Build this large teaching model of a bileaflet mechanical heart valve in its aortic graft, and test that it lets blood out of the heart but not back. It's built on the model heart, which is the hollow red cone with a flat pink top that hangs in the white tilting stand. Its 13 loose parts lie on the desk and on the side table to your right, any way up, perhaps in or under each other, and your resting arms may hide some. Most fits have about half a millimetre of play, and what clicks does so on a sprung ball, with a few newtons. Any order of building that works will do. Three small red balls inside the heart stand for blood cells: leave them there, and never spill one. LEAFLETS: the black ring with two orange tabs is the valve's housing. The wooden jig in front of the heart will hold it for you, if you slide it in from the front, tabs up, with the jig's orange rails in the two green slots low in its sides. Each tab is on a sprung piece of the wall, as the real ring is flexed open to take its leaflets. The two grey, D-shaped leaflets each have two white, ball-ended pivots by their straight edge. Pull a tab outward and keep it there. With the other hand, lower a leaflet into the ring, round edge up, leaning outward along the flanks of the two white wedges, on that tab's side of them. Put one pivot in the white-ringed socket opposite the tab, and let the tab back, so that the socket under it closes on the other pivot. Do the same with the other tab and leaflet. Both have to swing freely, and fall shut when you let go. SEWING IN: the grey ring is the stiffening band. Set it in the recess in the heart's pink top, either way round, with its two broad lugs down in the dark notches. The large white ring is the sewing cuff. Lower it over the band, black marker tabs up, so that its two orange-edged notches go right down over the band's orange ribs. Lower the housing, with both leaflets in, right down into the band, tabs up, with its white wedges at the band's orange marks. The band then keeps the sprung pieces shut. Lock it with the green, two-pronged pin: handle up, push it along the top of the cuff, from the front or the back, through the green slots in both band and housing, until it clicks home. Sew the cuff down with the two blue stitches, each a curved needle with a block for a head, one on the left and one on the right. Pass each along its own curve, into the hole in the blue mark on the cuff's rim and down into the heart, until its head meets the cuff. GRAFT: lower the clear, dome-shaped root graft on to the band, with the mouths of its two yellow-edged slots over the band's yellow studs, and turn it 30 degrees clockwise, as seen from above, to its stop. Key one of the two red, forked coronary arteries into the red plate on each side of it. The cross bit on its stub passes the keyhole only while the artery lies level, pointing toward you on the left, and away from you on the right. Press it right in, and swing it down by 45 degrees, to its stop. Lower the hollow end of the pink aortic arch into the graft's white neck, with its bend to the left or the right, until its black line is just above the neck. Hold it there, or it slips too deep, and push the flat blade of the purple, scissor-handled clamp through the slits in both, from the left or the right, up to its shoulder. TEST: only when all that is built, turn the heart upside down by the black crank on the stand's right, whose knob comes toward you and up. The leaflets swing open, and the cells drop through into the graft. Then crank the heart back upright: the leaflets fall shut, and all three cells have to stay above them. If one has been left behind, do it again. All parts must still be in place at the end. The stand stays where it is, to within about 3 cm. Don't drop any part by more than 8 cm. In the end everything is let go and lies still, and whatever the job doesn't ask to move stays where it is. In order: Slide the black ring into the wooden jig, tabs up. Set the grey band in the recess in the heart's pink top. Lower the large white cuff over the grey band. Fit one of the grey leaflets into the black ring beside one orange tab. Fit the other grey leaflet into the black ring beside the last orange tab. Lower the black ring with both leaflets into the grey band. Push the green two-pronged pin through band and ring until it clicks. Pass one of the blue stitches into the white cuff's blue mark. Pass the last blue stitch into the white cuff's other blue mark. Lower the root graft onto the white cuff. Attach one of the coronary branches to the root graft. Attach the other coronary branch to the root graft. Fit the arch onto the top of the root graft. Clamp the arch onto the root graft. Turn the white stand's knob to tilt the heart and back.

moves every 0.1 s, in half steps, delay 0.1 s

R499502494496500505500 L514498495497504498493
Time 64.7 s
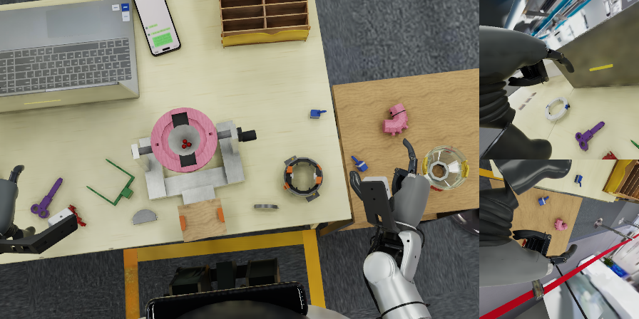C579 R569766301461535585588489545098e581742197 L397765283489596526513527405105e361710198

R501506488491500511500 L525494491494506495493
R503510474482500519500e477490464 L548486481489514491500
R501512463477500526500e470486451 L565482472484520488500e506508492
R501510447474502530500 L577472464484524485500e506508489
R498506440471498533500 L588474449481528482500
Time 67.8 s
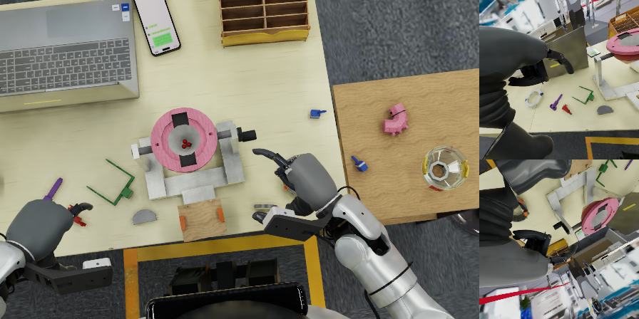C579 R507756288414550512497471596098e587744216 L428753264514599499479502402099e361710197

R463528489532458466500
R479538491531460463500
R491544493530460462500
R509550502528462458500
R521554509528462458500
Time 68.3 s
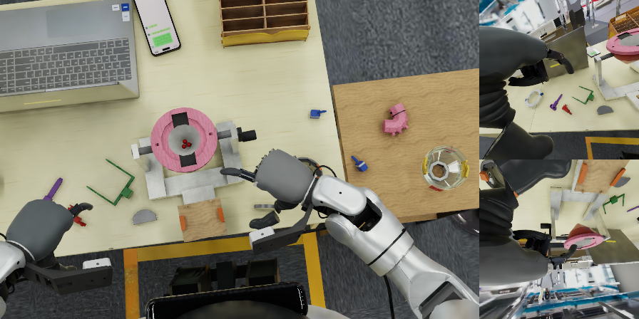C579 R502765285431572500455457578098e590743231 L428753264514599499479502402099e361710197

R539558518527464455500
R551560525525468451500e530462575
R570556534524472450500e536452577
R585556544525472449500
R587544548520478452500
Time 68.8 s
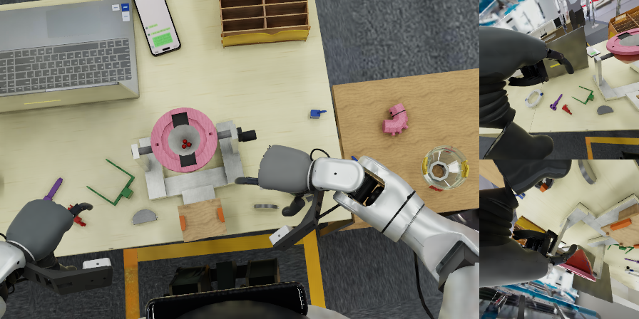C579 R514781289467594503418470549098e596734248 L428753264514599499479502402099e361710197

R583532547515484458500
R569522542513488467500e521456544
R558516533511492473500e521456542
R545506527509494482500
R532504520505496487500
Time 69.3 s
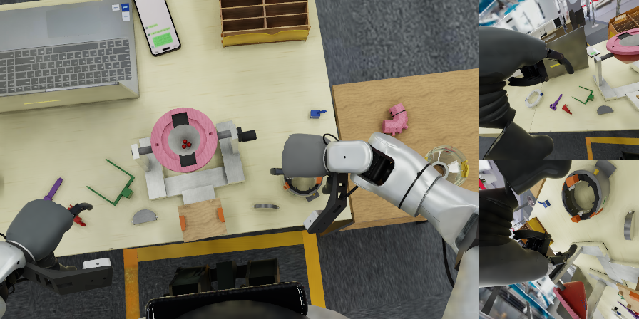C579 R532788299497599512407493536098e601725258 L428753264514599499479502402099e361710197

R515504510502498494500
R505500504e503488510
Re503490510
R502498504
hold
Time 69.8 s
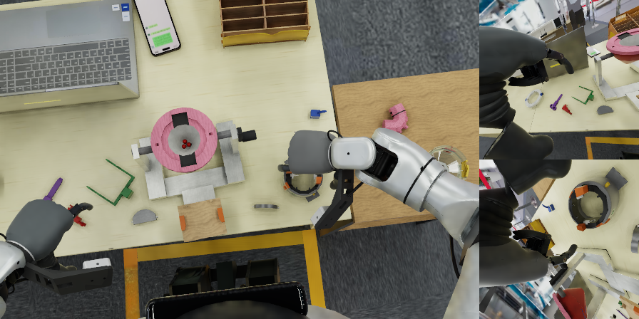C579 R535789300501599513406496535098e601723260 L428753264514599499479502402099e361710197

hold
R500514503
R501530506500500497500
R500536503
R498536499
R500532500497500500494e485502509
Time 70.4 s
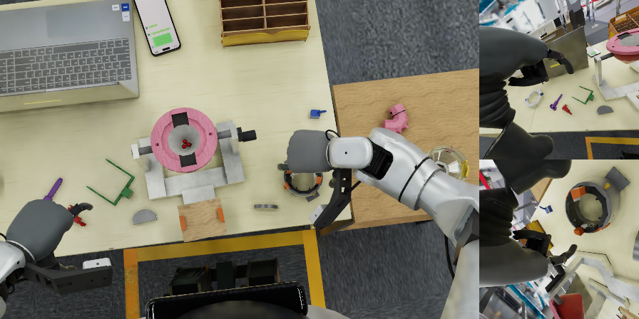C579 R535793302502599513406497535098e599724261 L428753264514599499479502402099e361710197

R501526498496500499494e487500510
R502514504500500497490
R499510502501500498493
R499504502
hold
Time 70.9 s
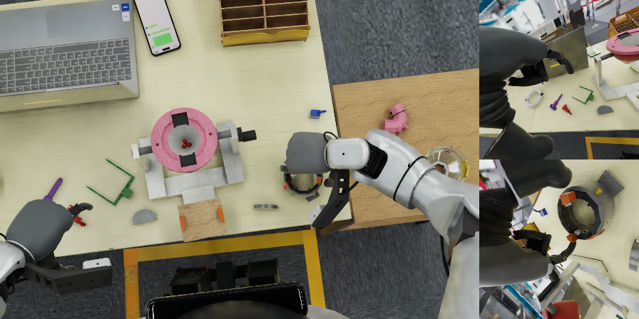C579 R536798302502599512406498535085e597725262 L428753264514599499479502402099e361710197

hold
hold
R501502498500500500460
R500502500500500500460
R500500500500500500460
R500500500500500500460
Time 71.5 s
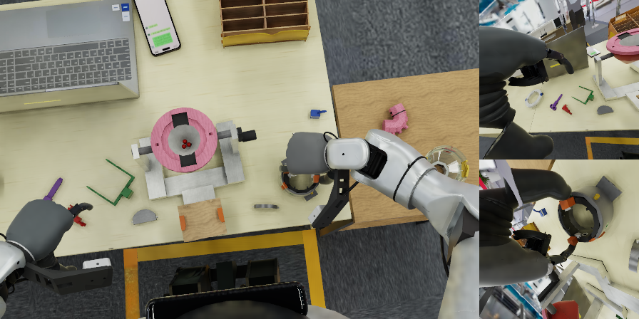C579 R536798302502599512406498535070e597725262 L428753264514599499479502402099e361710197

R500500500500500500460
R500500500500500500460
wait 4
R500492500
R500484500
R499480502
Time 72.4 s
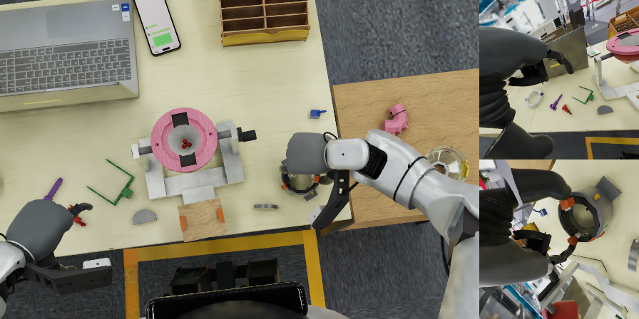C579 R536798301503599512406498535070e597725262 L428753264514599499479502402099e361710197

R499478502
R500478503
R500478503
R500468503
R499460504
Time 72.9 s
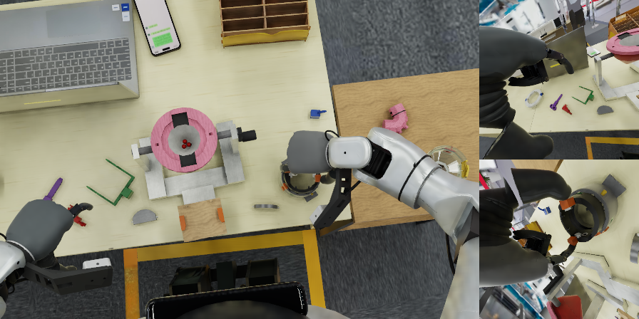C579 R536793301503599512406499535070e600723262 L428753264514599499479502402099e361710197

R499462504
R499468504
R500482503
R500492503
hold
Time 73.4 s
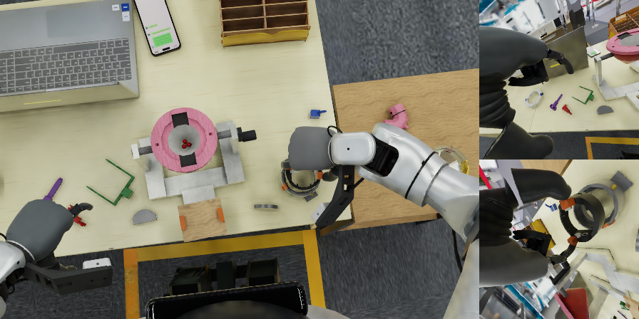C579 R536786301503599512406498535070e602720263 L428753264514599499479502402099e362710197

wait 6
R491496498 L507506498495496491500
R484492495 L517510495490492484500
R467482490499498502490 L532518492481486470500
R457476484497496500490 L545522492474480459500
R442470477499494502490 L549526493470476454500
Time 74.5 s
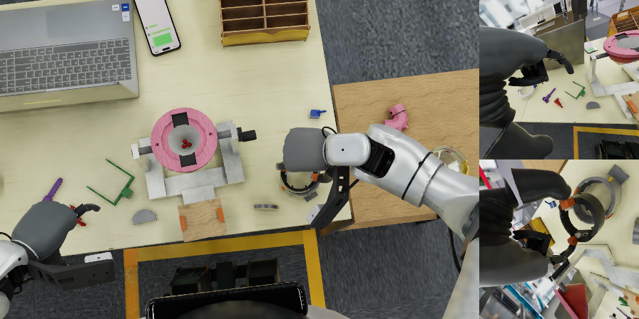C579 R532784300503599511406499535070e601721263 L432755264530595491486495401099e365713196

R434466471499492502490 L551524497469472453500
R428468462499490502490 L548526500467470451500
R425470459500490500490 L547526501466468453500
R425474454500490500490 L542528502465466454500e562546473
R424478451500490500490 L538530504465464457500e565542472
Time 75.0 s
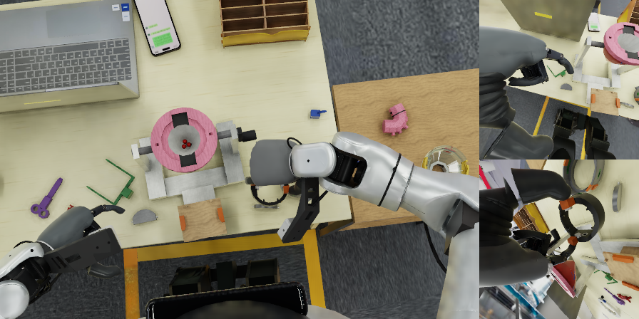C579 R515776291503599510404500529070e594722267 L444761264570568480504468405099e376724192

R425486449500490500490 L536536503461464459500
R425490446502490501490 L535538504460464461500
R428498446502490501490 L530544503460462464500
R429506444502490501490 L530548501460460466500
R438512449502492501490 L528554497456460468500
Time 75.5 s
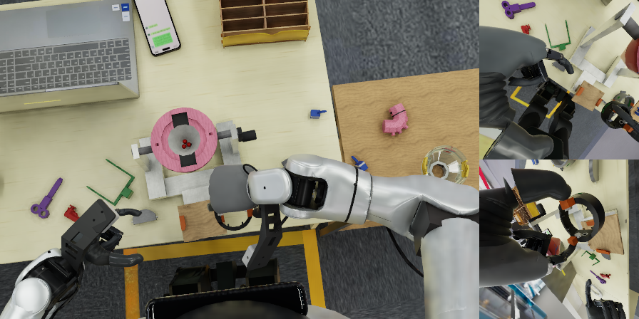C579 R497773279502599511402499522070e581727268 L451770266594533490516435426099e391733186

R447514454502494501490 L529558492455462470500
R457516461 L528560487456466475500e547512491
R462516465502496501490 L529558482456468478500e541510494
R474520477 L522550482464474484500
R485524486 L520540480470478487500
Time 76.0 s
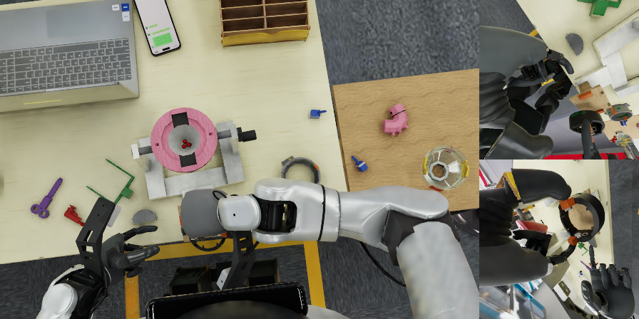C579 R485776270500599513402498517070e571731266 L457784263598512513516409462099e404736183

R494522495 L515530484479486491500
R498518496 L513522487485490493500e495502506
R498510499 L505512494492494497500e485500509
R500506497 L492506501
R500504497 L492504501
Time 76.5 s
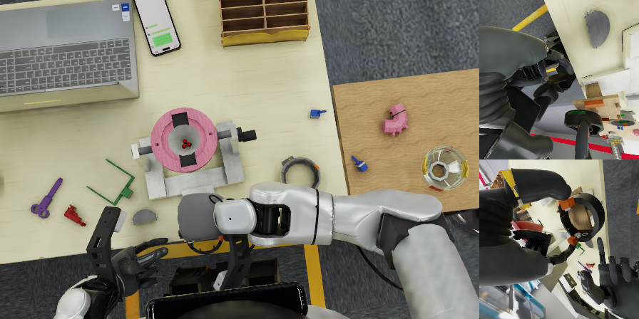C579 R484780269500599513402498517070e569732265 L461790261597507522512403477099e407737183

R500504497 L496504499
L496504499
L496502499
hold
hold
hold
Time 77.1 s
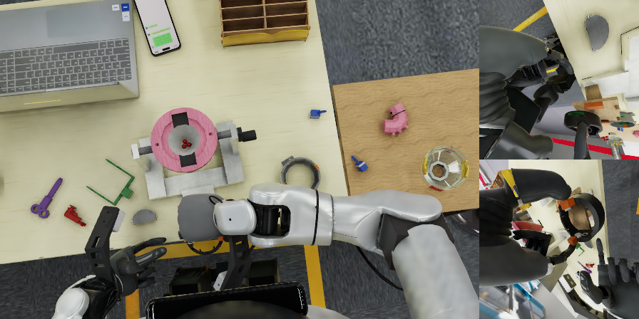C579 R484780268500599513402498517070e569732265 L460790261597508522513403477099e407737183

hold
R500504503
R502506504497500500490
R502506501
R502504501
R500504503
R502504501
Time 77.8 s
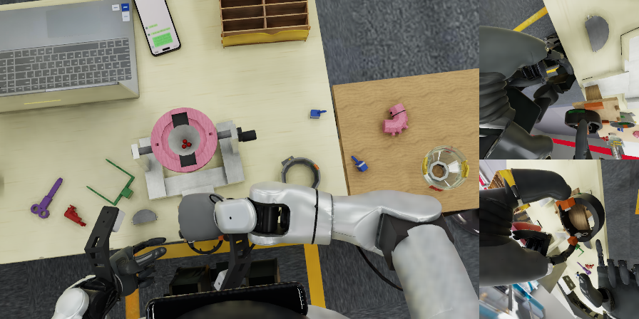C579 R484782269500599512401498517070e569732265 L460790261597508522513403477099e407737183

R500504500
hold
R500504500
hold
R500500500
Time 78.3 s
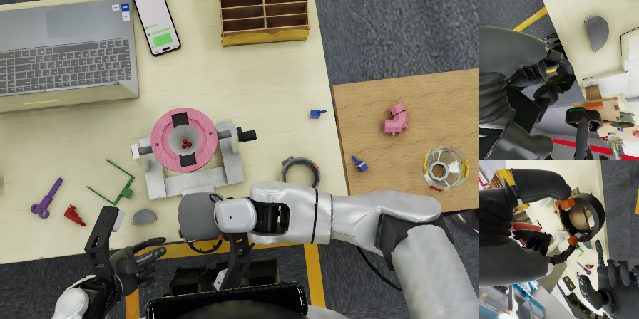C579 R484782269499599512401497517070e569732265 L460790261597508522513403477099e407737183

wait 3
R499500504
R501500508
R500500500
R500500500
hold
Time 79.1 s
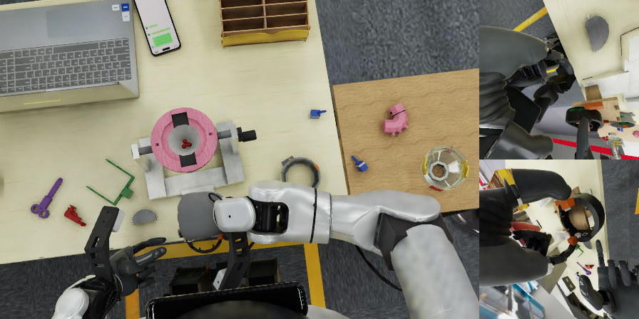C579 R484782269500599512401498517070e569732265 L460790261597508522513403477099e407737183

hold
R499500504
R498498506
R500500500
R500500500
hold
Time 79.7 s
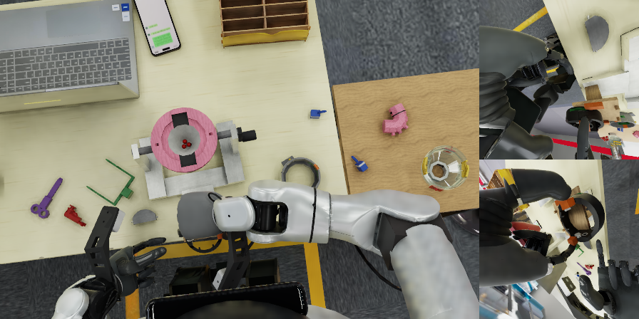C579 R484782270500599512401498517070e568732265 L460790261597508522513403477099e407737183

hold
R500500503
R499498504
R499498507
R498500509
R498500509
R500500500
R500500500
hold
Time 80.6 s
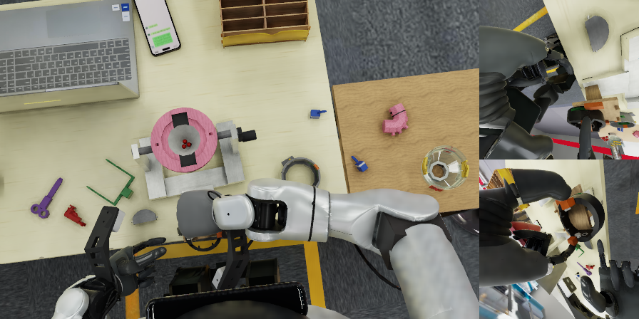C579 R483782270500599512401498517070e568732265 L460790261597508522513403477099e407737183

hold
hold
R502500501
R503500500497500500490
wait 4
R502500501
R500500503
R501500506
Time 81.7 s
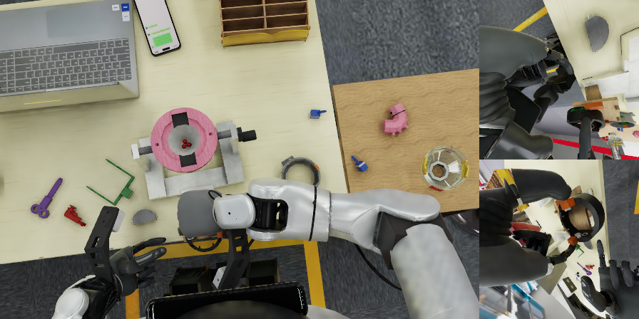C579 R484782270500599511401498517070e568732265 L460790261597508522513403477099e407737183

R501500506
R499500507
R500500500
R500500500
hold
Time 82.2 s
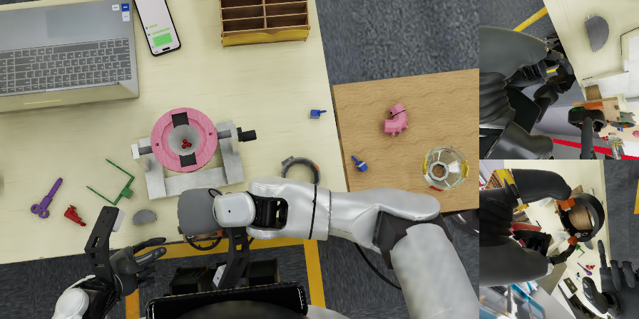C579 R484782271500599510402498517070e568731265 L460790261597508522513403477099e407737183

hold
R499500502
R498498506
R498498509
R499500512
R497500513
R497498510
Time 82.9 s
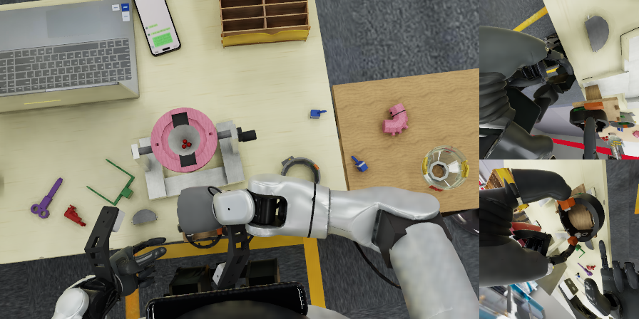C579 R484782272500599510401498517069e568731266 L460790261597508522513403477099e407737183

R500500500
R500500500
hold
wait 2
R499500504
R498500509
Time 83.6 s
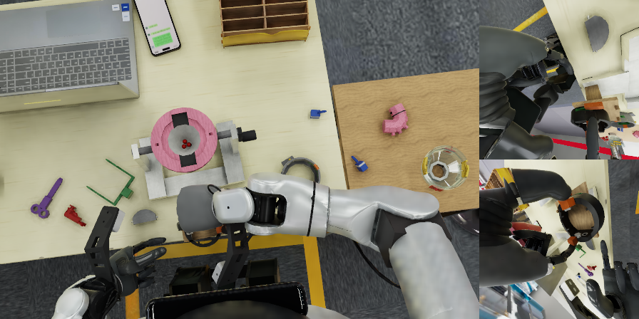C579 R483782273500599510401498517069e568731266 L460790261597508522513403477099e407737183

R499498512
R500500500
R500500500
hold
hold
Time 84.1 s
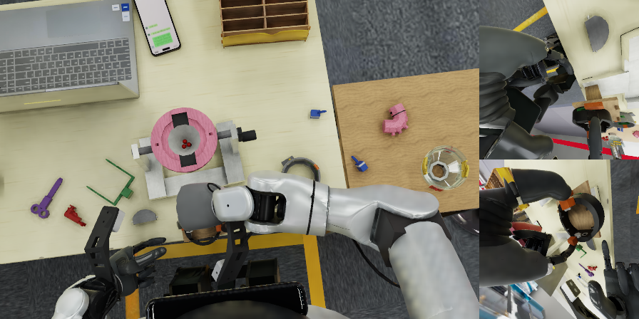C579 R483782273500599511402498517069e567731266 L460790261597508522513403477099e407737183

hold
R499500504
R498500509
R499500512
R497500513
R500500500
R500500500
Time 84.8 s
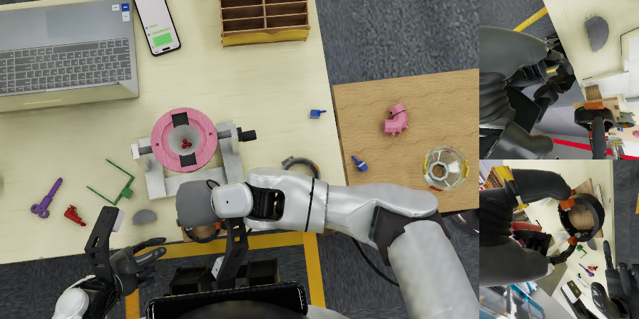C579 R483782275500599511401498517069e567730267 L460790261597508522513403477099e407737183

hold
hold
hold
R499500504
R498500509
R497500510
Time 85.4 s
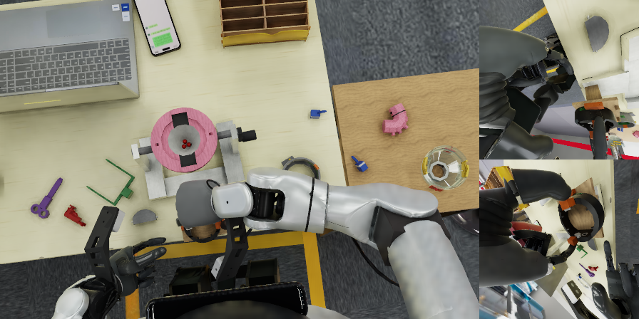C579 R483782275500599510401498517069e567730267 L460790261597508522513403477099e407737183

R500500500
R500500500
hold
hold
hold
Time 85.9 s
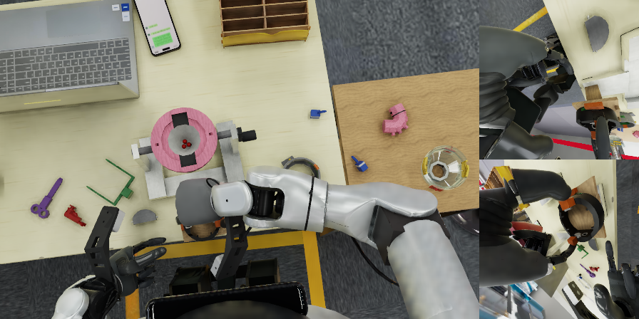C579 R483782276500599511402498517069e566730267 L460790261597508522513403477099e407737183

R499500504
R498500509498500499490
R498500509
R500500500
R500500500
hold
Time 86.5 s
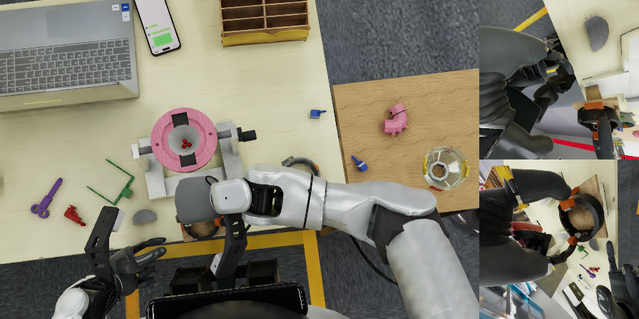C579 R483782276500600510401499517069e566730267 L460790261597508522513403477099e407737183

hold
hold
R501500498
R501500496499498502490
R501500496
R502500497
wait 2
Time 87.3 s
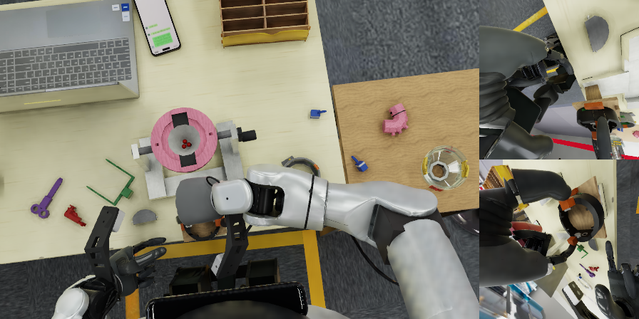C579 R483782276500600510401498517069e566730267 L460790261597508522513403477099e407737183

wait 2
R499500502
R499500507
R499500507
R498500509
R500500510
R500500510
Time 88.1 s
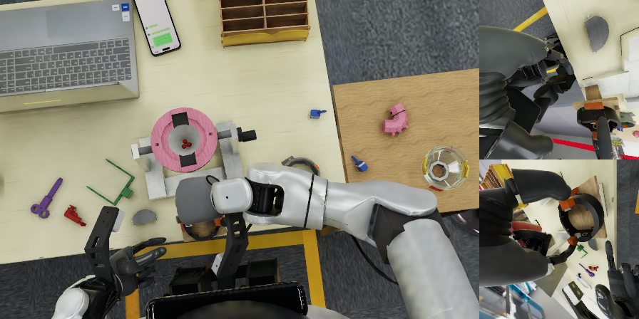C579 R483782276500600509401498516069e566730267 L460790261597508522513403477099e407737183

R498500509
R498500509
R499500507
R501500506
R501500506
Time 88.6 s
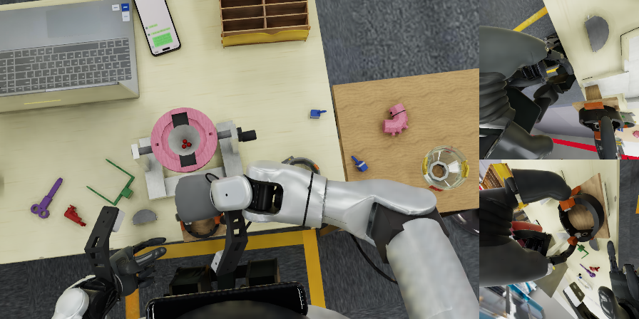C579 R483782277500600509401498516069e566729268 L460790261597508522513403477099e407737183

R501500506
R499500504
hold
hold
hold
R502500501499500502518
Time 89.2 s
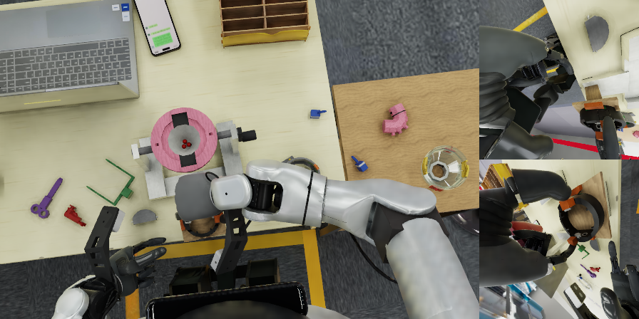C579 R483782278500600509401498516069e566729268 L460790261597508522513403477099e407737183

R502500501499500502518
R500500500500502500514
hold
hold
hold
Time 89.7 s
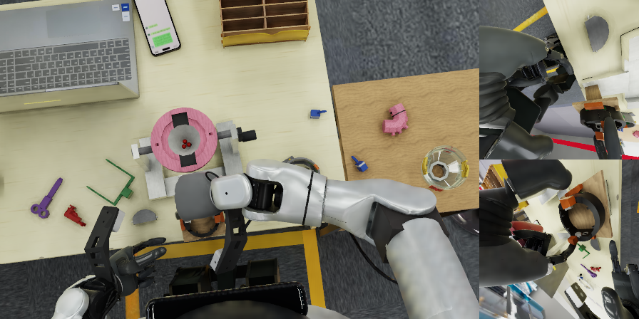C579 R482782278499600509401498517084e566729268 L460790261597508522513403477099e407737183

hold
R497500500
R494500501
R493494499
R491484495
R489474491
R486470492
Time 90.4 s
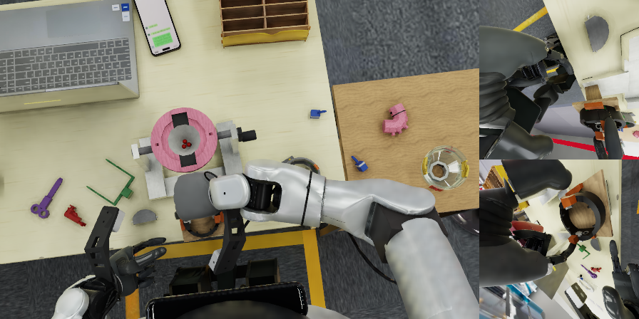C579 R482781278500600509402499518084e565729268 L460790261597508522513403477099e407737183

R485464490
R484460488
R486464489
R489472491
R491482495
